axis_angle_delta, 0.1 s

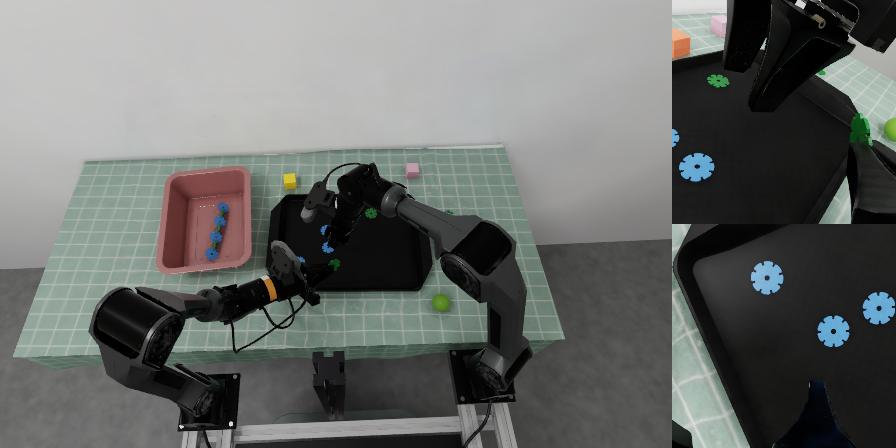R 326 -10 121, 7 18 -98, 89 -46 -2, 47. L 227 24 134, 40 -86 -31, -81 -49 33, 1. Camera -111 20 932, 49 -3 -87, -8 -100 -1

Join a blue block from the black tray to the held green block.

right position: 1.8 1.4 -2.7; rotation: -0.13 0.18 -0.98 23.0; gripper: 4.7
left position: -0.2 0.2 0.2; rotation: 0.38 -0.87 -0.30 23.9; gripper: 0.0
